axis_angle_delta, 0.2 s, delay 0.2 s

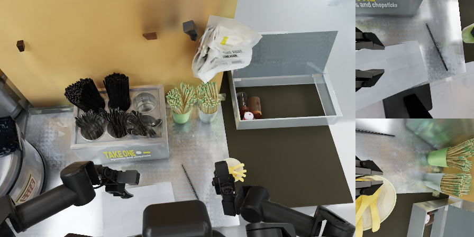R 352 -198 120, 74 0 -67, 11 -99 13, 11. L 294 174 158, -7 -41 -91, -99 16 0, 41. Camera -28 -10 1388, 45 -2 -89, -7 -100 -1

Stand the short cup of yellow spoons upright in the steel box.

right position: 2.4 -1.9 4.9; rotation: -0.09 -0.26 -0.96 0.6; gripper: 0.0
left position: 1.6 -5.1 -1.5; rotation: 0.17 -0.17 -0.97 13.2; gripper: 4.0
